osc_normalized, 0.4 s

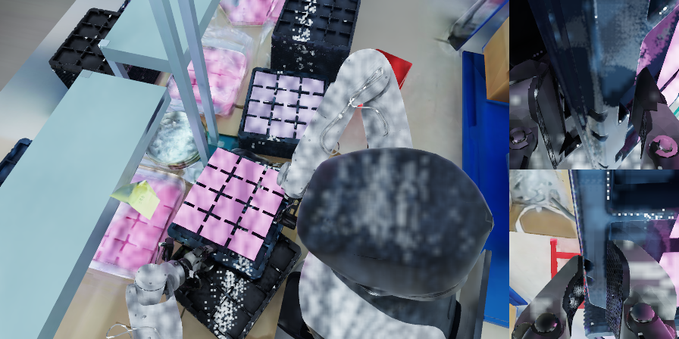R 238 -246 160, 1 -23 -97, 100 2 0, 12. L 400 58 148, -25 -68 -68, 1 -71 71, 35. Camera 185 172 1146, 20 -40 -89, -89 -45 0

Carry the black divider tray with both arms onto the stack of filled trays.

[0.014, -0.337, 0.002, 0.000, 0.000, 0.000, 1.00, 0.018, -0.344, 0.006, 0.000, 0.000, 0.000, 1.00]
